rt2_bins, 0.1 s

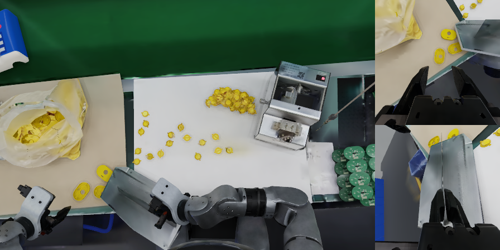R 101 146 59, -3 77 -64, 74 -41 -53, 3. L 118 375 93, 40 -23 -89, -49 -87 1, 45. Camera 160 10 851, 20 6 -98, 1 -100 -6

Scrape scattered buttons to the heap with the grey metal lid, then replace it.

0 134 134 128 128 129 118 255 128 128 128 128 128 128 113
